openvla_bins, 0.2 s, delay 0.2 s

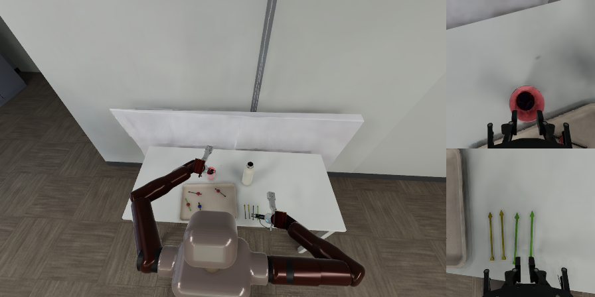R 220 420 1200, -25 24 94, 96 22 20, 13. L -98 145 1311, 15 19 97, 95 26 -20, 31. Camera 1232, 1 -63 -77

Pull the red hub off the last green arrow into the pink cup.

119 119 129 128 114 115 47 116 146 121 128 123 122 116
